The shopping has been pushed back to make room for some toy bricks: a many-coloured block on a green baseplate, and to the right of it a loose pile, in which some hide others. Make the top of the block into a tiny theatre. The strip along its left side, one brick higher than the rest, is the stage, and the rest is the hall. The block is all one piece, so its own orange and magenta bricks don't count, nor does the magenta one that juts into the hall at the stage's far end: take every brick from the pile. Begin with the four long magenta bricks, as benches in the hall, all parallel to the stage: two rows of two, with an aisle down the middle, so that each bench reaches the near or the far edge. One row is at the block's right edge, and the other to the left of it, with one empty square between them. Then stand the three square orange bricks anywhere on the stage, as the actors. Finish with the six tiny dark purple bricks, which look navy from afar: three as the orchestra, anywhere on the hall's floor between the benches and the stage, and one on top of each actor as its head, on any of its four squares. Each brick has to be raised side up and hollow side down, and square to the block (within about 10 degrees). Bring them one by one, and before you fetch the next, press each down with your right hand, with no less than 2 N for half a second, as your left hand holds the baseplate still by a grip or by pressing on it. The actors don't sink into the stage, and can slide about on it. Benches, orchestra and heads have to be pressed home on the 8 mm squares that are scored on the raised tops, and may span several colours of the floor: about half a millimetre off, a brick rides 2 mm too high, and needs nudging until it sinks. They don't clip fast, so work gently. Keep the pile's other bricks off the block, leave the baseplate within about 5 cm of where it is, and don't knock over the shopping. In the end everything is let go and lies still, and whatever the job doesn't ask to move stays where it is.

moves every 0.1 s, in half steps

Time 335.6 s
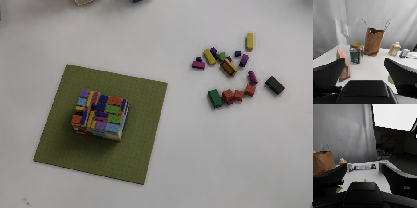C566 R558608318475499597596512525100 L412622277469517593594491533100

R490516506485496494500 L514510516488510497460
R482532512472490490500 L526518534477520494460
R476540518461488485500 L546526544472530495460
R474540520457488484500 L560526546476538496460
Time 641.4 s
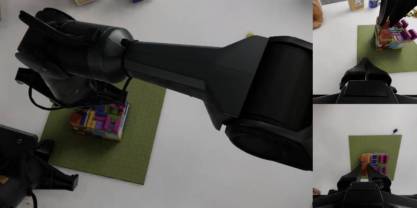C566 R464656321495599510597508478014 L451670309523568570595499470000

R502510499 L496508493
R502508499 L496510493
R502506501 L498510491
L498510491
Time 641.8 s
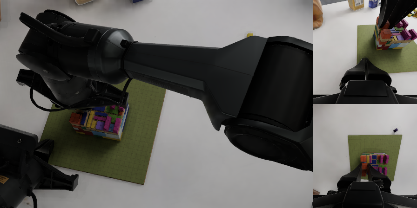C566 R465657321495599510597507478014 L451670309523568570595499470000

L498508491
L496508493
L498510491
L498510491
L498508491
L496508493
R500502500 L496510493
R496502499 L498510491
R497502497 L498508491
R497502497 L498508491
R495502495 L498510491
R496502493 L498510491
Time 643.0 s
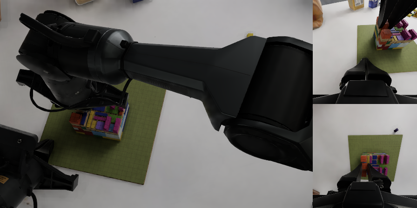C566 R464657321495599510597507478014 L451670309523568570595499470000

R493502494 L496508493
R493502494 L496508493
R493502494 L498510491
R493502496 L498510491
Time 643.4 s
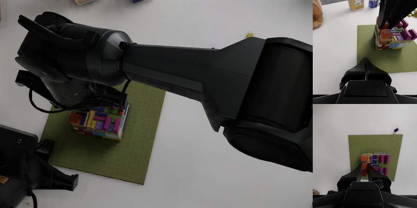C566 R464657321495599510597507478014 L451670309523568570595499470000

R495502496 L498508491
R495502496 L498508491
R495502496 L498510491
R497500497 L496510493
R497500497 L496508493
L498510491
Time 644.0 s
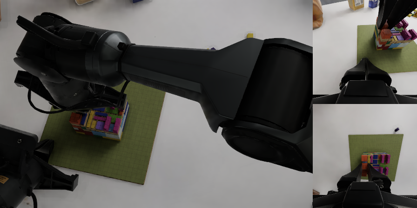C566 R464657321495599510597507478014 L451670309523568570595499470000

L498510491
L498508491
L498510491
L498510491
L496508493
R502500501 L496508493
R504498501 L498510491
L498510491
L498510491
L496508493
L498508491
R504500501500500500514 L498510491
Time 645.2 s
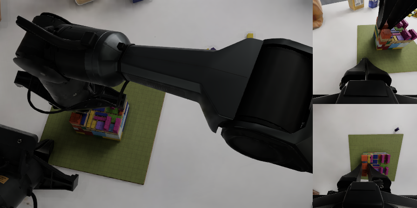C566 R464657321495599510597507478015 L451670309523568570595499470000

R504500501500500500514 L498510491
R502498501500500500511 L496508493
R497494503 L496508493
R496492505 L498510491
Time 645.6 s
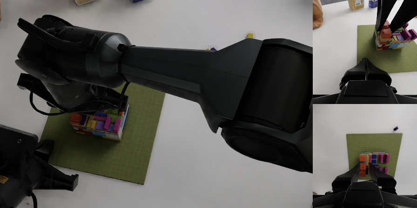C566 R465658320496600509597506478027 L451670309523568570595499470000

R496492505 L498510491
R495494503 L498508491
R495486503 L498508491
R495480503 L498510491
R498476501 L496510493
R500476500 L496510493
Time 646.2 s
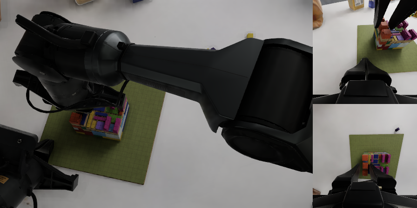C566 R463656321494599510597508478027 L451670309523568570595499470000

R504480499 L498508491
R504488499 L498508491
R504492499 L498510491
R504494499 L496510491
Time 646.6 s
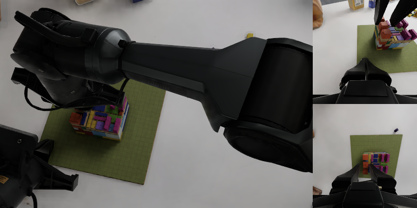C566 R463655321494599510597508478027 L451670309523568570595499470000

R504494499 L498508491
R504494499 L498510491
R502494499 L496510491
R501496498 L496508493
L496508493
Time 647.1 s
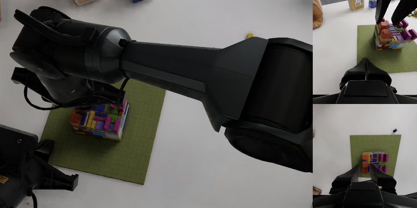C566 R464654320495599510597507478027 L451670309523568570595499470000

L498510491
L498510491
L498508491
L498508491
R501500498500500500472 L498510491
R501500496498500499472 L498510491
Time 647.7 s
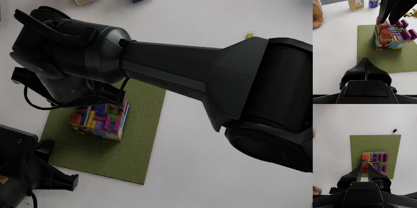C566 R464654320495599510597507478014 L451670309523568570595499470000

R501500498498500499486 L498508493
R501500496 L496508493
R499500498 L496510493
L498510491
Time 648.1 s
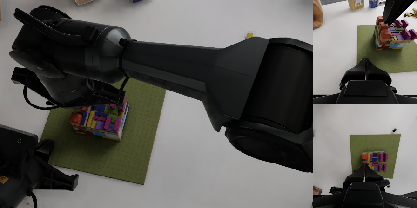C566 R464654320495599509597507478000 L451670309523568570595499470000

R498506499 L498510491
R498514499 L498508491
R500520500 L498508491
R500524500 L498510491
R502528499 L498510491
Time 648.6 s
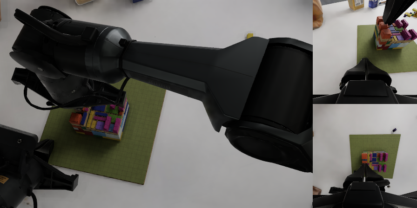C566 R464654320495599509597507478000 L451670309523568570595499470000

R501530498 L496508493
R500526500 L496508493
R500522500 L496510491
R500518500 L498510491
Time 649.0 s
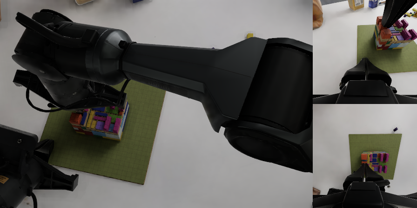C566 R464656320495599509597507478000 L451670309523568570595499470000

R500518500 L498508491
R500518500 L498508491
R500518500 L498510491
R501518498 L498510491
R501516498 L498508491
R502514499 L498508491
R501514498 L498510491
R501514498 L496510493
R501514498 L496510493
R501514498 L498508491
R501514498 L498508491
R500512500 L498510491
R500512500 L496510493
R501512498 L498508491
R501512498 L498508491
R502492499502500501500 L498510491
R502472499 L496510493
R502474499 L496508493
R504476499 L498508491
R504472501501484502500 L498510491
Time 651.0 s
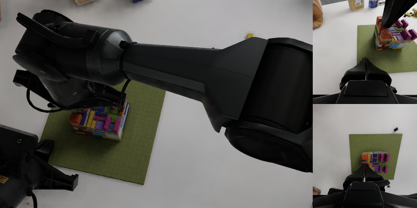C566 R464656320494599510597508479000 L451670309523568570595499470000

R505466504500470500500 L498510491
R512464508500458500500 L498510493
R518462511500454500500 L498508491
R524462519500454500519 L496510491
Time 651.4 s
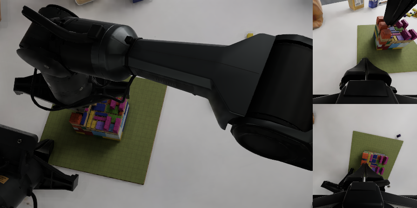C566 R465654320494600507600506500002 L451670309523568570595499470000

R529466523500454500519 L496510493
R537470525500454500513 L498508493
R541472526502454501500 L498508491
R543474531502454501500 L498510491
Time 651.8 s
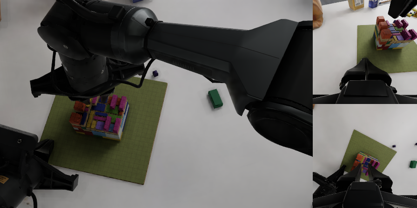C566 R472653323495600504597504526018 L451670309523568570595499470000

R545474533504452501500 L498510491
R546476536504452501500 L498510491
R548478536504452501500 L496508493
R552480537503454503500 L496508493
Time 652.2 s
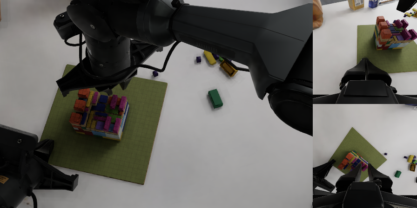C566 R480654327496600502586503550018 L451670309523568570595499470000

R554482538503454503500 L496510491
R555484540503454503500 L498510491
R553486540503452503500 L498508491
R553488540505452504500 L498510491
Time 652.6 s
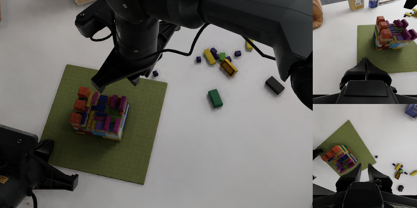C566 R489655332496600499571503571018 L451670309523568570595499470000

R555488540505452504500 L498510491
R555490540506452502500 L498508491
R553490542506454502500 L498508491
R551492539505454504500 L496510493
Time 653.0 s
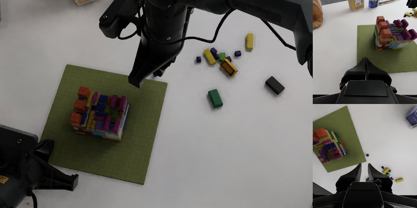C566 R499657338497600498550503587018 L451670309523568570595499470000

R550492539505454504500 L496510493
R548494536507452504500 L496510491
R546496536507452504500 L498508491
R543496533507452504500 L498508491
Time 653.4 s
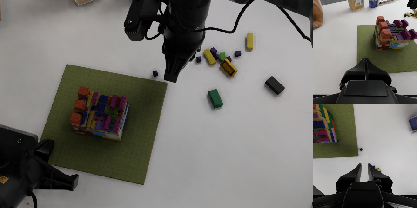C566 R507660342497600498525503597018 L451670309523568570595499470000

R537496531505454504500 L498510491
R525492523505468504500 L498510491
R519492520505470504500 L498508491
R519496515503472503500 L498508491
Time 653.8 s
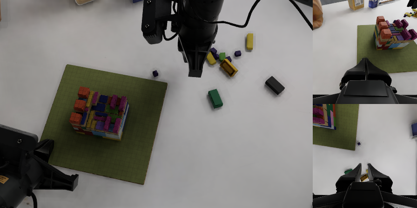C566 R512661345496600499505501600018 L451670309523568570595499470000

R519496515503472503500 L498510491
R517500515504478501500 L496510493
R513500512504484501500 L496508493
R509502511503488503500 L498508491
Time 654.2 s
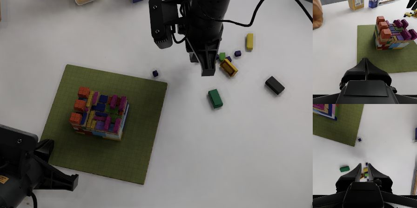C566 R514663347496600499493501600018 L451670309523568570595499470000

R511502511501488502500 L498510491
R511502513501488502500 L498510491
R508498510501492502500 L498508493
R506492508 L498508491
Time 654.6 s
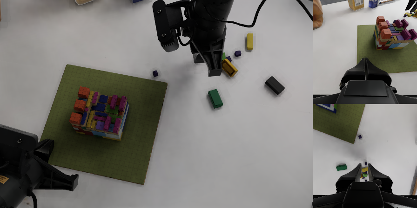C566 R516665348495600499487501599018 L451670309523568570595499470000

R502488507 L496510491
R502488507 L496510493
R500486506 L498510493
R500486506 L498508491
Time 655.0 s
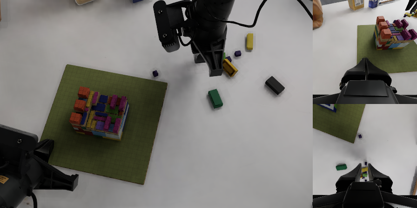C566 R516665348495600499487501599018 L451670309523568570595499470000

R501488504 L498508491
R499488504 L498510491
R499490504 L498510491
R497492503 L498508493
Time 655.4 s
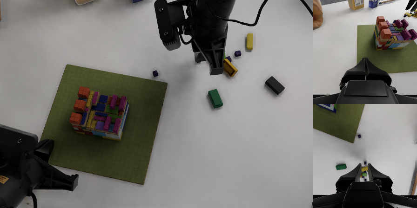C566 R516664348494600499487500599018 L451670309523568570595499470000

R499494504 L496508493
R499496502 L496510491
L498510491
L498510491
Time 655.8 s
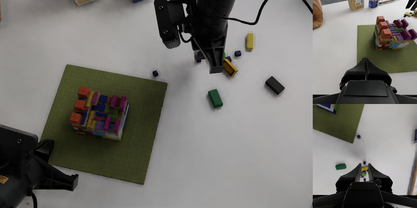C566 R516664349494600500487499599018 L451670309523568570595499470000

L498508491
L496508493
R498512499 L496510493
R498520499 L498510491
R496526499 L498508491
R499528496 L498508491
R499530496 L496510491
R500530494 L498510491
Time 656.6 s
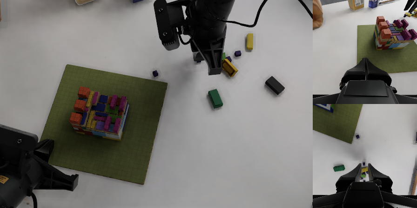C566 R516666349494600500487499599018 L451670309523568570595499470000

R500530494 L498510491
R500532492 L498508491
R500528492 L496508493
R500522492 L496510493
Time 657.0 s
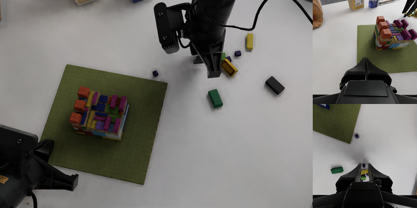C566 R516669349494600500487499599018 L451670309523568570595499470000

R500518492 L496510491
R500514492 L498508491
R500514492 L498510491
R502512492 L498510491
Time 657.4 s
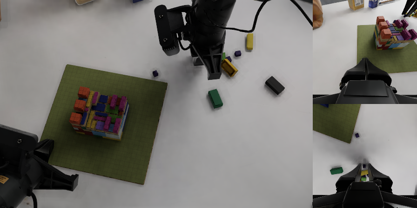C566 R516670349494600500488500599018 L451670309523568570595499470000

R501508496 L498508491
R501504498501500498482 L498510491
R500500500501500498482 L498510491
R500500500501500498493 L498508491
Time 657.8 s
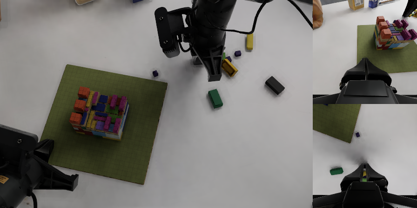C566 R516671348494600499487500599006 L451670309523568570595499470000

R500500500501500498494 L498508491
R500500500500500500494 L496510493
L496510493
L498508493
L498508491
L498510491
L498510491
L498510491
L498508491
L496508493
L496510493
L496510491
L498508491
L498508491
L498510491
R500488500 L498510491
R502478501 L498508491
R482456489498510501494 L498508491
R460436481495518505494 L498510491
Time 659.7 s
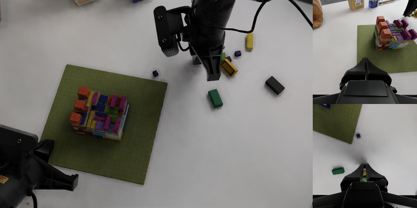C566 R515668347494600499489501599006 L451670309523568570595499470000

R440432469495522505494 L496510493
R430438462494522507494 L496508493
R432450461494520507494 L498510491
R430456460494518507494 L498510491
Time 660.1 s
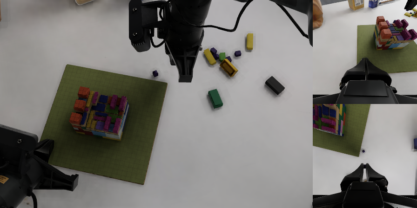C566 R505661343493600497499503600006 L451670309523568570595499470000

R428460460496516505494 L498508491
R430462462496516505494 L496508493
R428468460496516505494 L498510491
R426472459494518507494 L498510491
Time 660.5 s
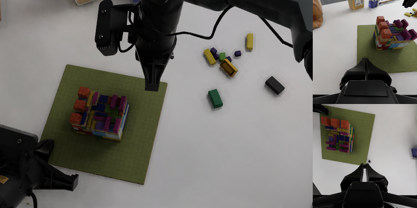C566 R492656336490599497507503600006 L451670309523568570595499470000

R432478461495516505494 L498510491
R437486464495516505494 L496508493
R446490469495516505494 L496508493
R455494475495514505494 L498510491
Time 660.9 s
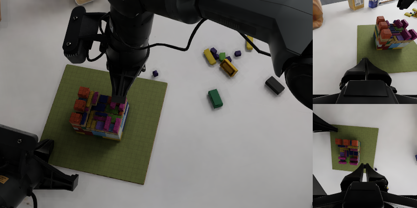C566 R483654331488599497514505599006 L451670309523568570595499470000

R462494479495512505494 L498510491
R471500484497510503494 L498508491
R478504488497508503494 L498510491
R482506491497506503494 L498510491
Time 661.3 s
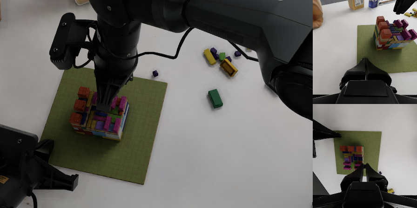C566 R478655328487599495519507598006 L451670309523568570595499470000

R483506493497506503494 L498508491
R483502495499506504494 L496508493
R484500498501504504494 L496510493
R486498498 L498510491
